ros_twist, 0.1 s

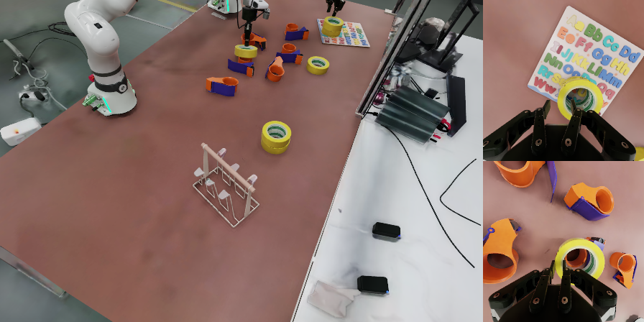R 309 121 88, 10 -26 -96, 36 -89 28, 21. L 616 685 110, -1 1 -100, 79 -61 -1, 52. Camera 851 -1134 873, -22 55 -80, 89 45 6

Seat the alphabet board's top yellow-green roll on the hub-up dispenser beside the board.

right_twist: {linear: {x: -0.002, y: 0.004, z: -0.016}, angular: {x: 0.02, y: 0.00, z: 0.02}}
right_gripper: {position: 0.000}
left_twist: {linear: {x: -0.004, y: 0.000, z: -0.043}, angular: {x: 0.01, y: 0.03, z: 0.00}}
left_gripper: {position: 0.052}
